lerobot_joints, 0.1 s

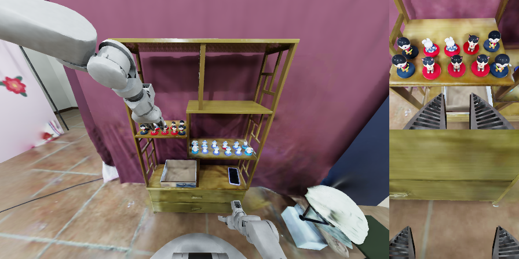R joints -68 0 -1 -102 0 -54 1, 427 -204 -71, 50 4 -86, 2 -100 -4, 119. L joints -120 49 156 -130 -165 20 47, 530 206 534, 61 0 -79, -1 -100 -1, 37. Base. Camera 33 25 784, 89 0 -45, 0 -100 1
{"right_j1.pos": -67.6, "right_j2.pos": 0.5, "right_j3.pos": -1.1, "right_j4.pos": -101.7, "right_j5.pos": 0.4, "right_j6.pos": -53.9, "right_j7.pos": 1.1, "right_grip.pos": 99, "left_j1.pos": -120.0, "left_j2.pos": 49.3, "left_j3.pos": 155.9, "left_j4.pos": -129.7, "left_j5.pos": -164.6, "left_j6.pos": 20.2, "left_j7.pos": 46.7, "left_grip.pos": 31, "forward.pos": 0.0, "left.pos": 0.0, "turn_left.pos": 0.0}

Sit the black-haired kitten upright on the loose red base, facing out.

{"right_j1.pos": -67.6, "right_j2.pos": 0.5, "right_j3.pos": -1.1, "right_j4.pos": -101.7, "right_j5.pos": 0.4, "right_j6.pos": -53.9, "right_j7.pos": 1.1, "right_grip.pos": 99, "left_j1.pos": -120.3, "left_j2.pos": 49.3, "left_j3.pos": 156.0, "left_j4.pos": -129.9, "left_j5.pos": -164.7, "left_j6.pos": 20.1, "left_j7.pos": 46.7, "left_grip.pos": 32, "forward.pos": -0.1, "left.pos": 0.1, "turn_left.pos": 0.0}
